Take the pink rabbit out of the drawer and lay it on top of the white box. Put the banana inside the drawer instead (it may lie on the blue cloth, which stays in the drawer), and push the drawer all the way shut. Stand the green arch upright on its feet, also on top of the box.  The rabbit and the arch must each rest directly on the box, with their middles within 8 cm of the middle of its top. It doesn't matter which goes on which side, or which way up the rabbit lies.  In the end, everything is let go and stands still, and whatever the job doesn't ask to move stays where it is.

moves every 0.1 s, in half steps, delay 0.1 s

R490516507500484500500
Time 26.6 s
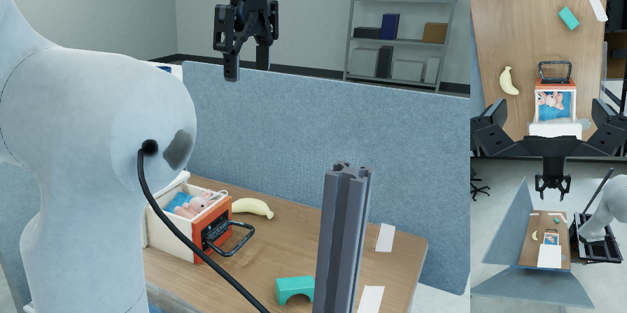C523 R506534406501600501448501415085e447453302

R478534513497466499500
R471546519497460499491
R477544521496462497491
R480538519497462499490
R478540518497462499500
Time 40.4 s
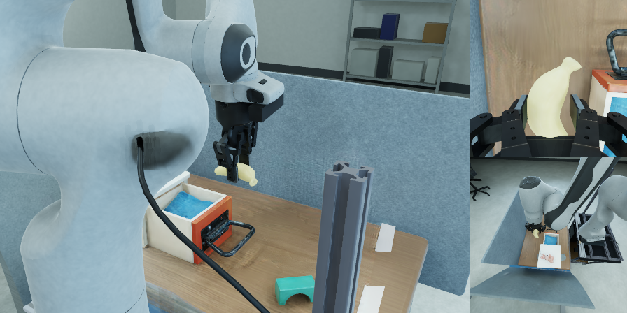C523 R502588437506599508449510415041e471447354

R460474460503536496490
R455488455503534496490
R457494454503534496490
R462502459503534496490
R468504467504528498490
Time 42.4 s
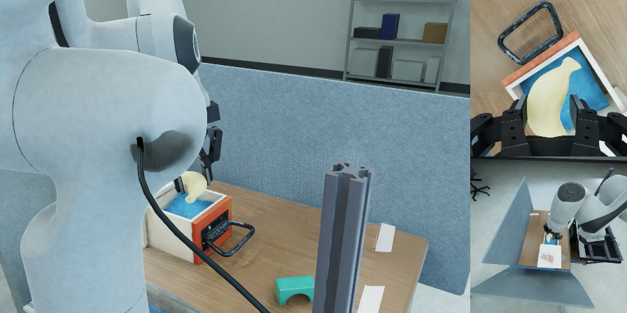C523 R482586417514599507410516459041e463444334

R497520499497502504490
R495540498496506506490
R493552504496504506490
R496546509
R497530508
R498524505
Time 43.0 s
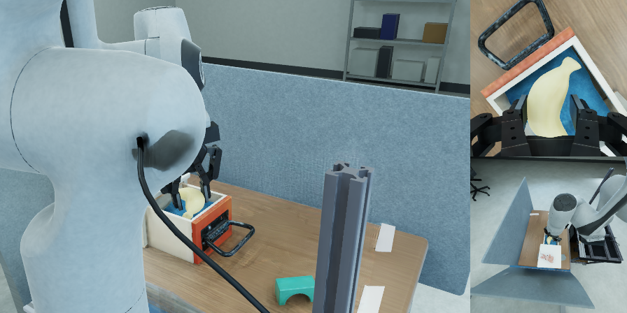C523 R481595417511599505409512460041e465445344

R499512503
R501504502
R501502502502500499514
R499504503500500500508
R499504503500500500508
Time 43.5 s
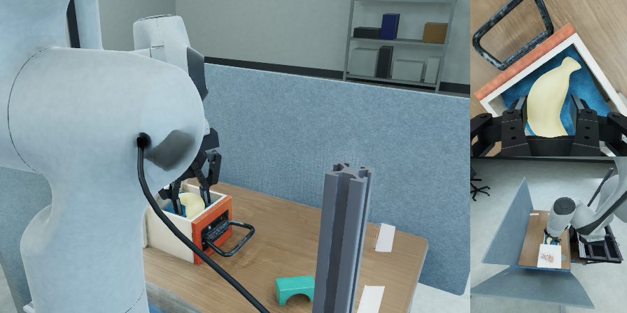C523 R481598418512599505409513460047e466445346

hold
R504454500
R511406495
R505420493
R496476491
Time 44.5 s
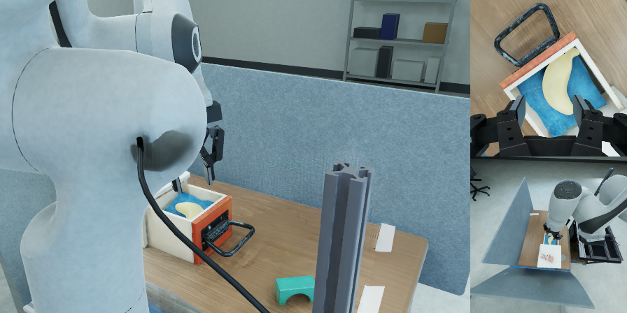C523 R482586417512599505409513460049e463444332

hold
hold
R513502491498494514490
R529502481495486530490
R540502473493482539483
R536498478494482537490
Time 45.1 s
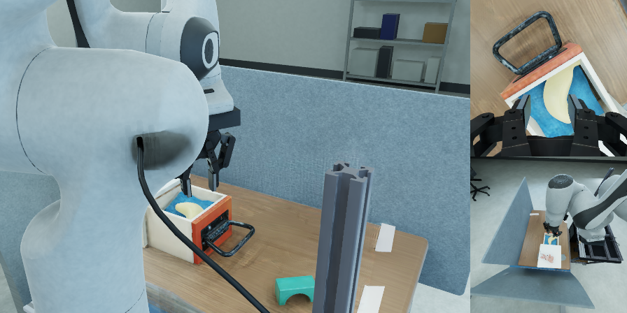C523 R488587413495600502412497453036e467444331

R530500483504478530483
R530500483512476525490
R528502479519476524483
R528500479521474523491
R528502484522474522484
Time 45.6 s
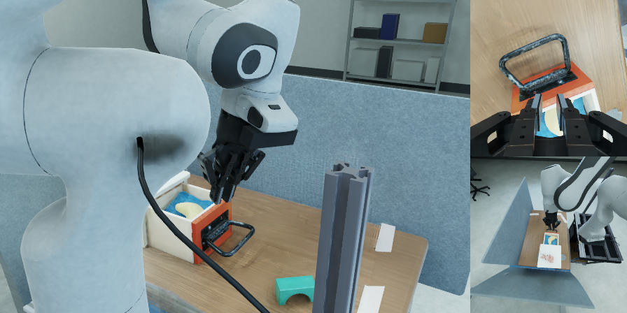C523 R497587407472596508427484434010e474445331

R526506485521474523490
R514522493520474521493
R505534502520474521500
R492540511521474521500
R488540513521474521500
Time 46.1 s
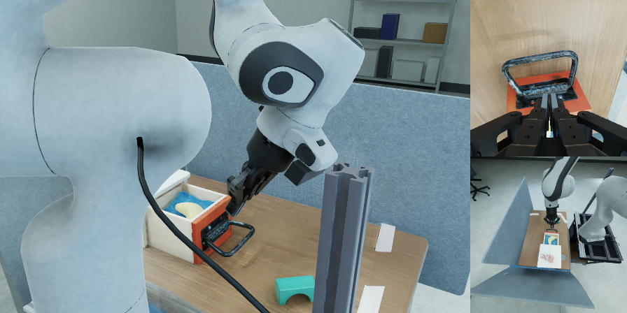C523 R499593405452586515448486416001e479446341

R479526521516484514499
R470516524508492507499
R450502534
R438498537
R453498528
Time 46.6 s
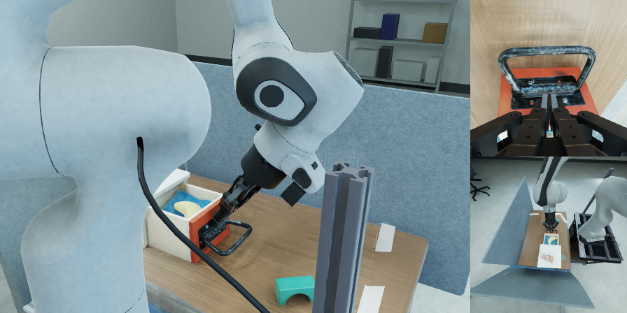C523 R491598411445582516457488411001e476448357

R453498530
R449498532
R442498536
R447498533
R462496523
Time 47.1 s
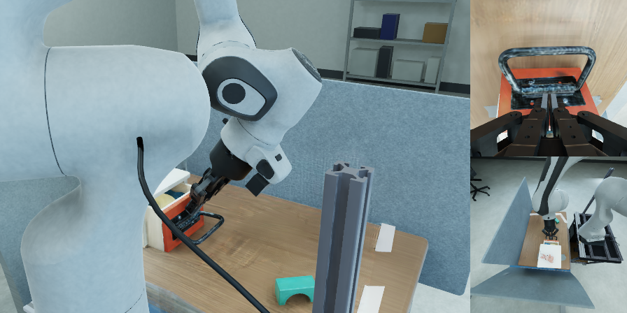C523 R479598418445582516457488411001e472448358

R468496521
R470496520
R473496518
R485496510
R487498509
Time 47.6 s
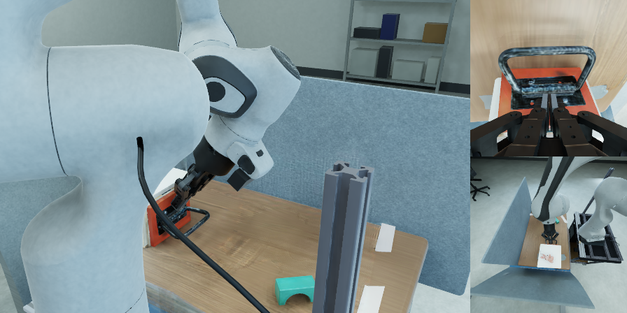C523 R473598421445582516457489411001e470448358

R485498510
R482498513
R482498513
R484498513
R487498509
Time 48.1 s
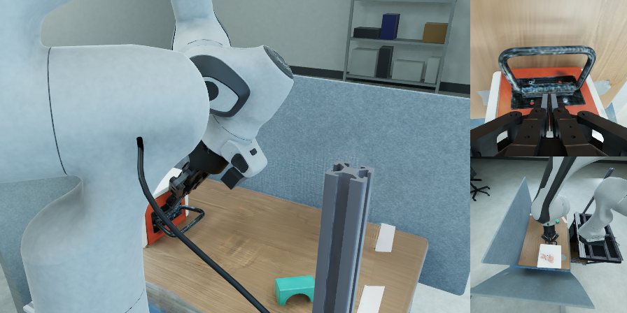C523 R470598423445582516457489411001e470448359

R492498506
R494498505
R494498505
R494498505
R494498505
R494498505
R494498505
R494498505
R494498505
R494498505
R494498505
R494498505
R494498505
R520492490
R543486474
R564482459
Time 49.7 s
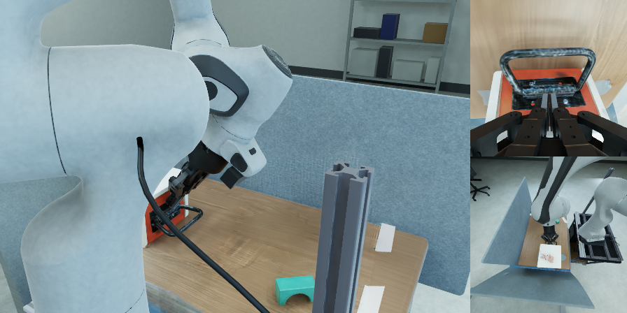C523 R474597421446583516456489411001e471448357

R538484472
R528492475493510495514
R530496471484522486508
R546490457482526482515
R546484457484526486507
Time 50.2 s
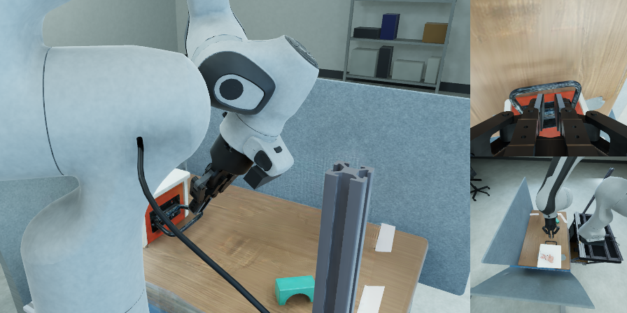C523 R484595414453587516446486417012e475446349

R548490458481526485517
R547494459480526483509
R545494460482526482517
R547494459482526482509
R547496459482526482517
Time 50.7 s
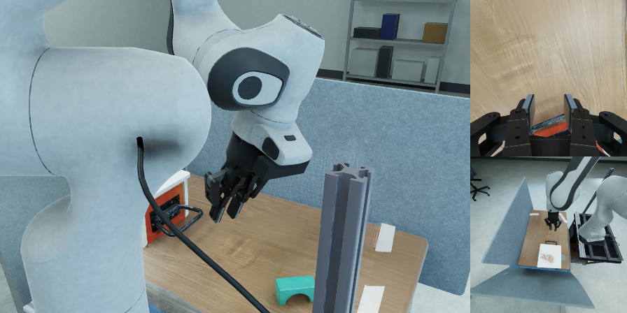C523 R499593402471595510422483439038e476445334

R547498459482526482509
R547500459482526482516
R546502457480526483509
R547504459480526483516
R548506458482526482510
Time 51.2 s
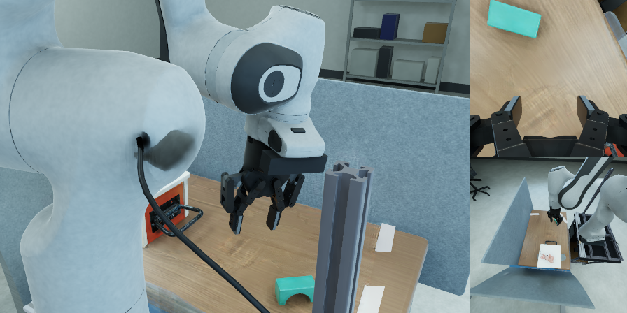C523 R511594392488599499408488464059e472445331

R530504474488514490507
R526504480491512491509
R526504480488516490509
R533506472487516488509
R519504484493508495500
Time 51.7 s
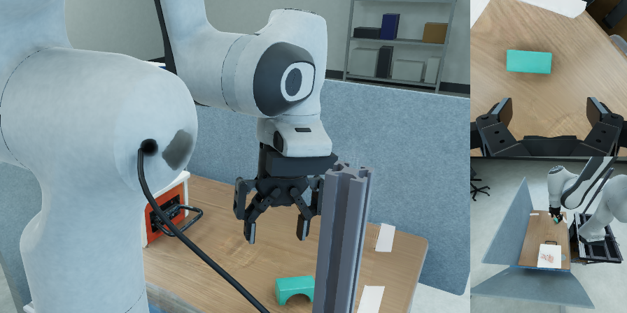C523 R519595385496599490402494480075e472445334

R514502488496506496510
R514502488493508495510
R517504485492508493506
R514502488493506495500
R513502489496506496500
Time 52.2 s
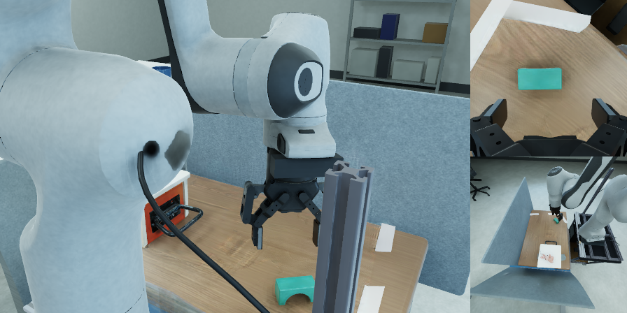C523 R522596382500599485401498486085e473445336

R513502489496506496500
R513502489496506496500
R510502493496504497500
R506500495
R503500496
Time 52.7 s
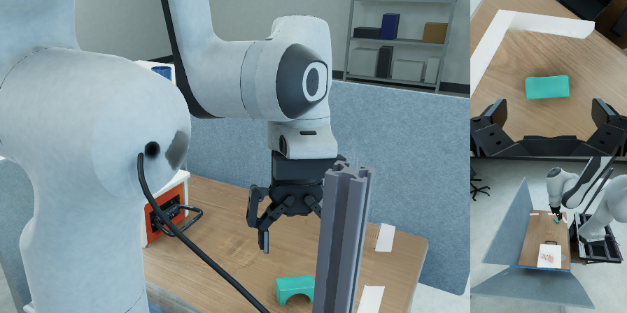C523 R525596381502598483400500491085e474445338

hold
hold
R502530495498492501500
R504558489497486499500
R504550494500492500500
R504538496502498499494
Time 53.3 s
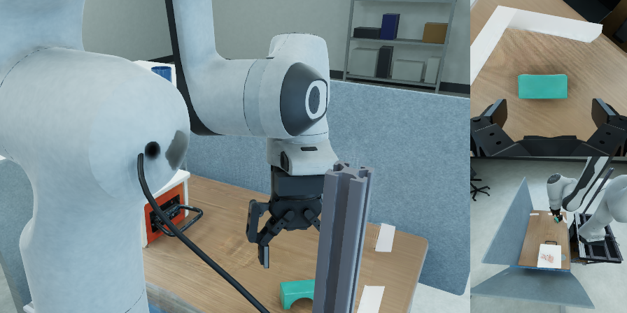C523 R524605379502598481401499485085e480447345

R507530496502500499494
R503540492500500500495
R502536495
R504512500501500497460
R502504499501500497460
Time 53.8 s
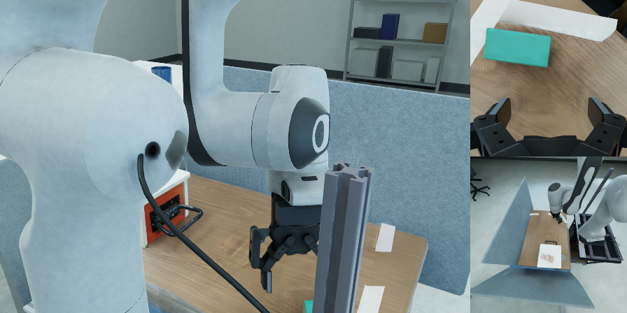C523 R525612378503598482401500484075e487450354

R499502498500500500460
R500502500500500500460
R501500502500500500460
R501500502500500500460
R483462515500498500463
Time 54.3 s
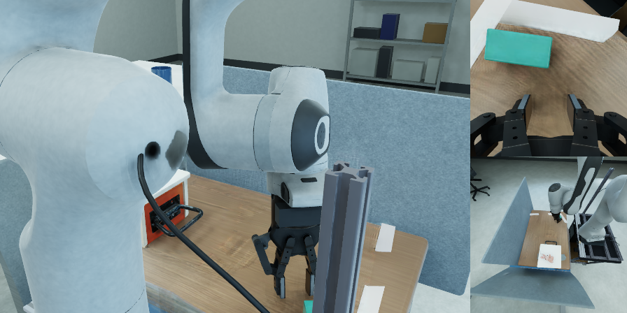C523 R525612378503598482401500484028e485449351

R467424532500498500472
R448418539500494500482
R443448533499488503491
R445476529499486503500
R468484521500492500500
